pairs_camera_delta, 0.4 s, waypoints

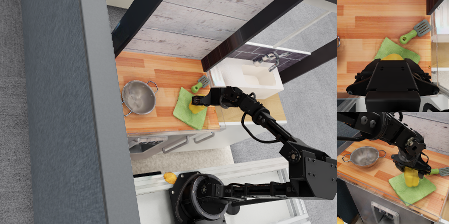R 97 -33 881, -53 -5 85, 85 0 53, 47. Camera 700, 51 -34 -79

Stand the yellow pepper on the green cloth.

position x=-5 y=+9 z=+11 rotation rx=-0.9 ry=+0.1 rz=-0.6 grip=+9
